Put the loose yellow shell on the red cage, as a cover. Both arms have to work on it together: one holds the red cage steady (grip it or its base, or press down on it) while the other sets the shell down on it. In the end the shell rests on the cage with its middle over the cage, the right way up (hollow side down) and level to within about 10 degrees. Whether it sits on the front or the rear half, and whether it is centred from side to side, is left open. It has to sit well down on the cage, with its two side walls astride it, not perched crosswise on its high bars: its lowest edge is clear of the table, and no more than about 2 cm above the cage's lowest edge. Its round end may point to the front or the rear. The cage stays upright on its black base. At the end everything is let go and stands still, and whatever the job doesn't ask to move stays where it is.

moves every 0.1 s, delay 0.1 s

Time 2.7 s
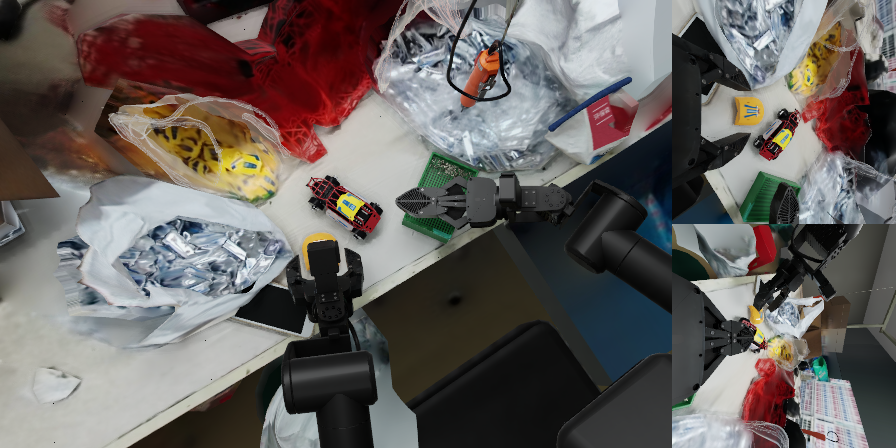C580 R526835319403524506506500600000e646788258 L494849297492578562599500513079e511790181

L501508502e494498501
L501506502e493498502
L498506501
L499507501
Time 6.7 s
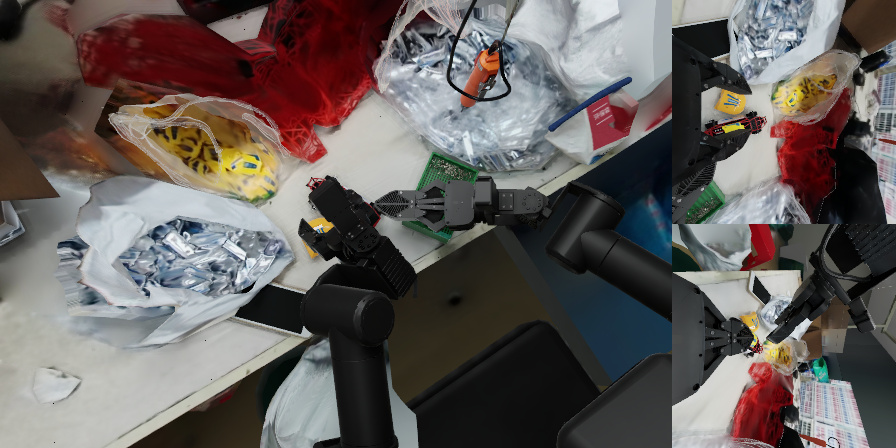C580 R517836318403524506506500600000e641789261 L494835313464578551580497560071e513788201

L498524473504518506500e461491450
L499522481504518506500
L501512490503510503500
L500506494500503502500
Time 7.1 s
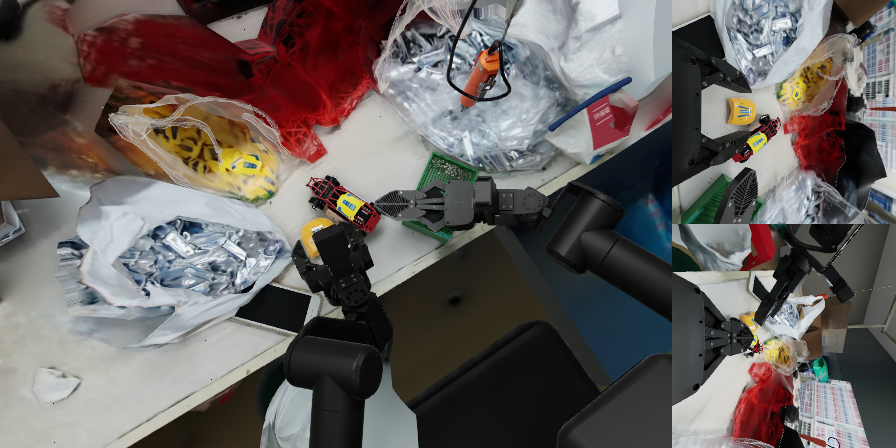C580 R517836318403524506506500600000e641789261 L493843304473572564592500539075e501786183

hold
hold
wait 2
L499508504499500499500
L498515507498500499500
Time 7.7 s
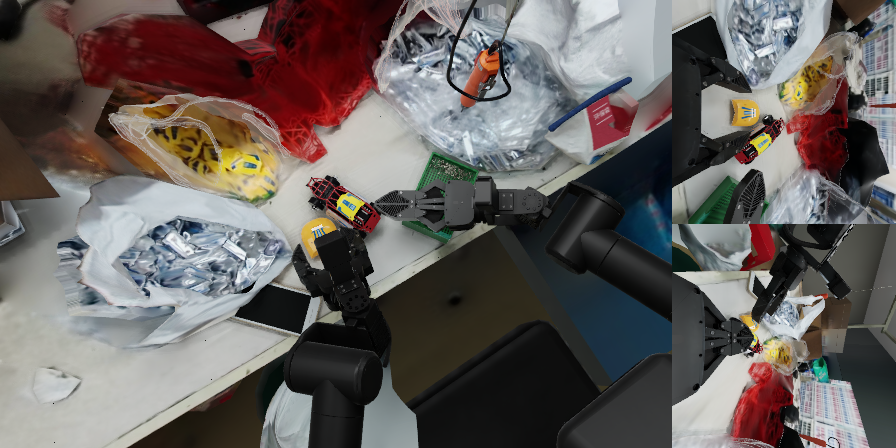C580 R517836318403524506506500600000e641789261 L493844304473572564592500538075e500785182

L498514506
L500511504498500499495
L500511502498500499495
L501510501
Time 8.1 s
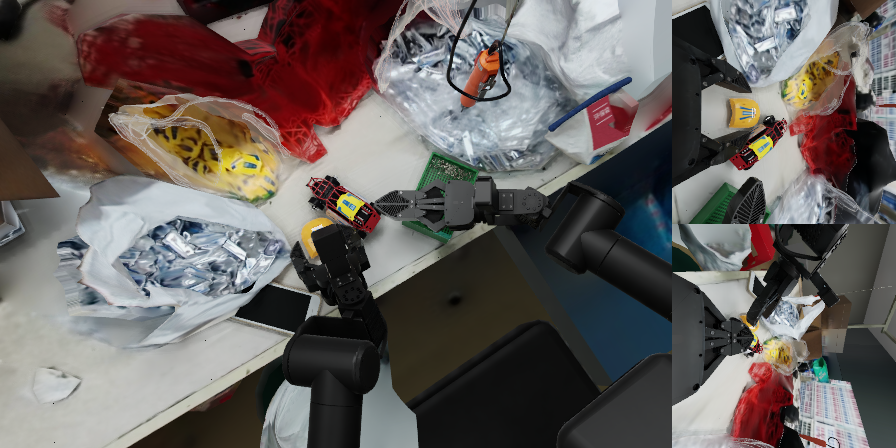C580 R517836318403524506506500600000e641789261 L493849306474574562592500538073e500786185

L501509500499500499500
L501508501
L501508501
L501508501
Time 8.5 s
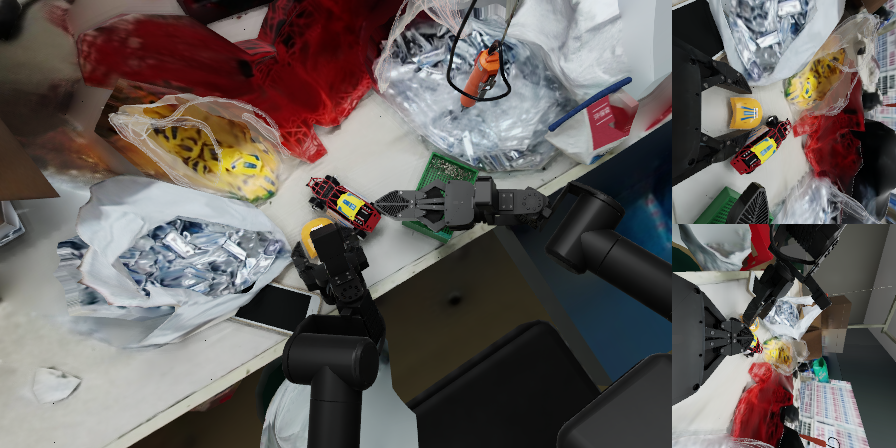C580 R517836318403524506506500600000e641789261 L493852306475575561592500538071e501786186

L501506500
L501503500499500500483
L501502501500500500483
L501501501500500500487
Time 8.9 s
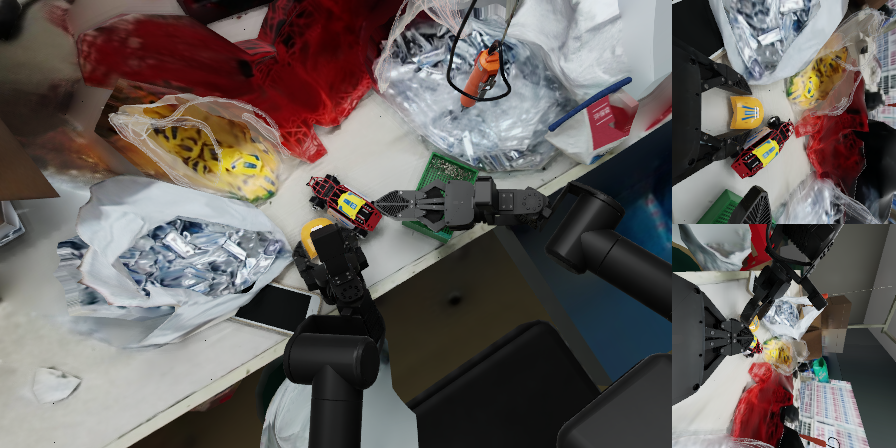C580 R517836318403524506506500600000e641789261 L493854306475575561592500538065e501786187

L501502500500500500492
L501502499499500500492
L501502499499500499492
hold
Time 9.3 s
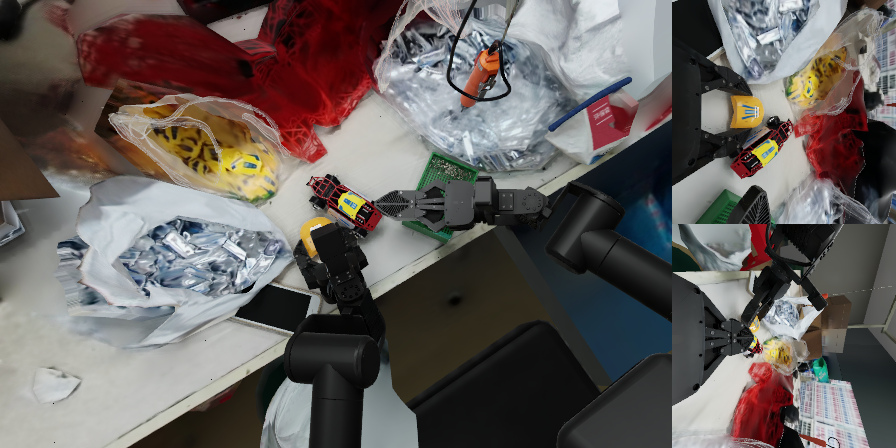C580 R517836318403524506506500600000e641789261 L493854306475575561592500538063e501786187

hold
hold
L500492499
L500482499
L499468501
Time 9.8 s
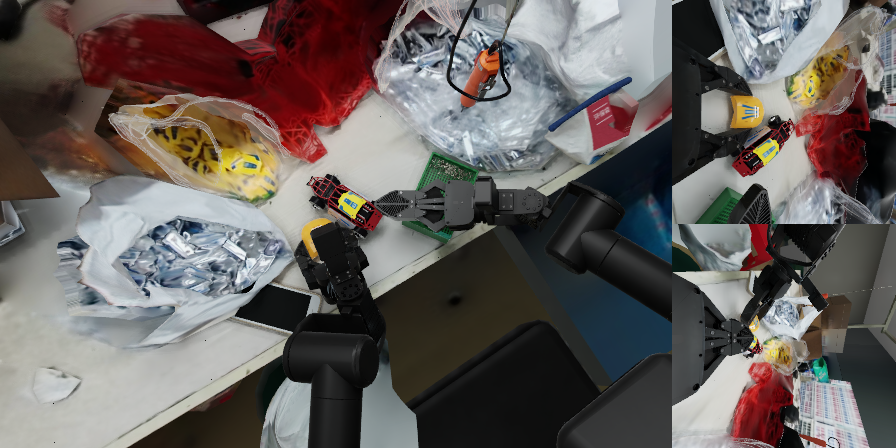C580 R517836318403524506506500600000e641789261 L493853305476576560592500538063e501786187

L497459502
Re504498506 L496452503501491501490
Re505497507 L495447504500482500490
L502455519501480498490
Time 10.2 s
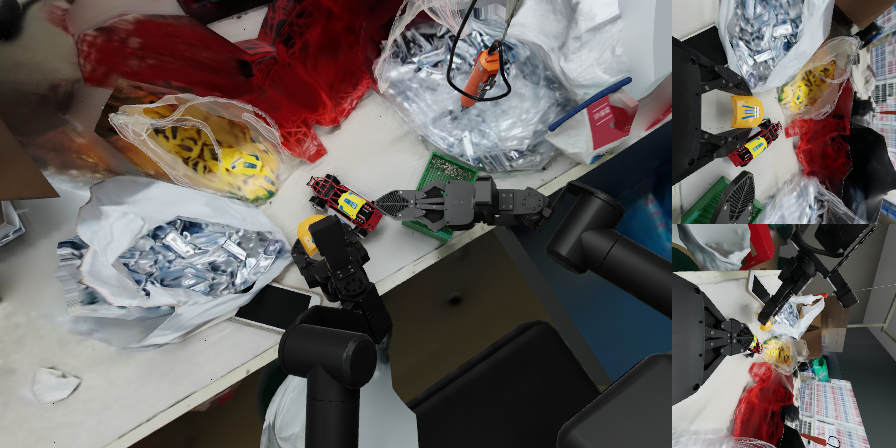C580 R517836318403524506507500600000e641789261 L492838305469577556589501546063e503786190

L501465531501479498490
R493500499 L502487541500479498490
R486499499 L502504547500479497490e519486556
R478501498 L502519536498479498490e506482547
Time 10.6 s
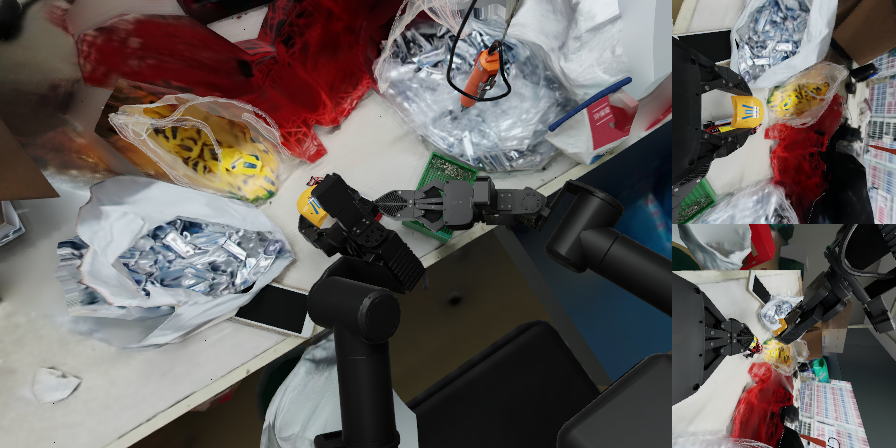C580 R516836318403524506506500600000e640788262 L493829317456578544571499571063e515787207

R476504499 L500523527498480499490
R484508499e487498510 L500522515499489500490
R493511500e493497511 L498516509499497502490
R499514500 L498508504e490494505
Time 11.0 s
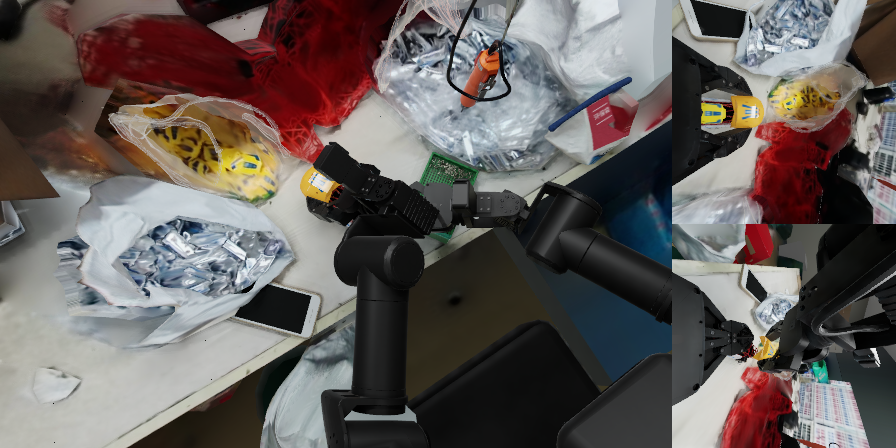C580 R509838317403523506506500600000e634789264 L494838326450580532554500584063e516781221

R500513501 L499500503
R500507501 L496496501
R501506500 L497498500
R502506499 L497498500
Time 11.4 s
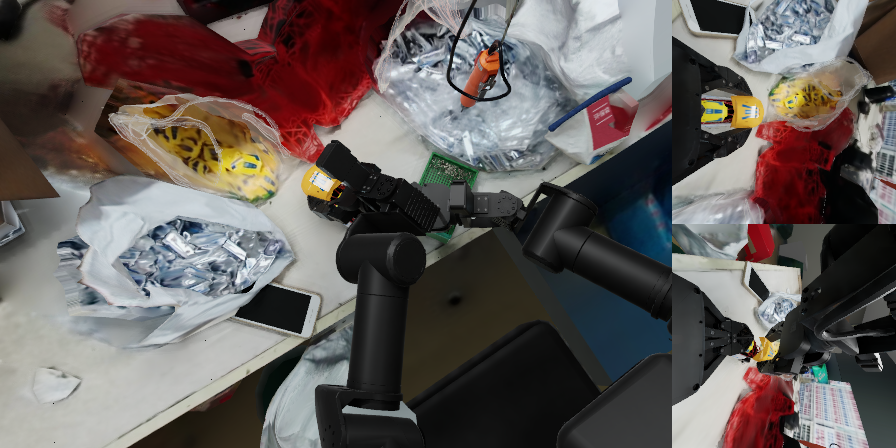C580 R508840318403523506506500600000e632788266 L494840327449580532554501584063e514779222

R502506499 L498498500
R502505499 L499498501
R502505499
R502505499
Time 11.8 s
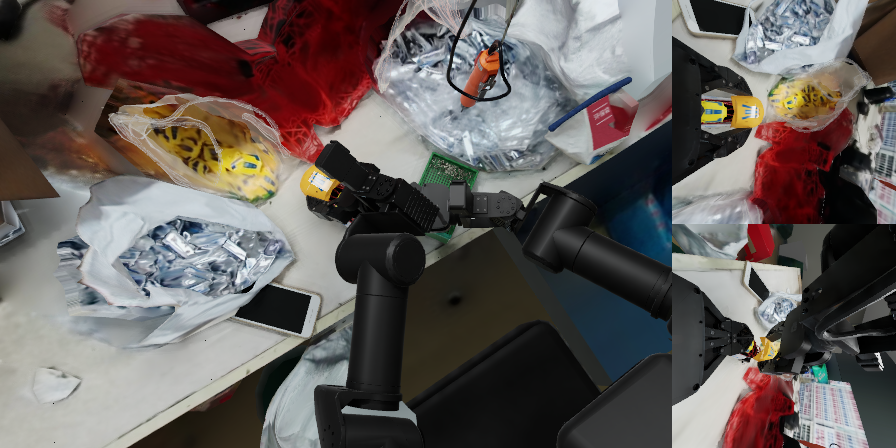C580 R508840318403523506506500600000e632788266 L493839327449580532554501584063e514779222

R502505499
R502505499
R502505499
R502505499
R502505499
R502505499
R502505499 L498507501
R502505499 L497513502
R502505499 L499511501500501499490
R502505499 L501509501e492496502
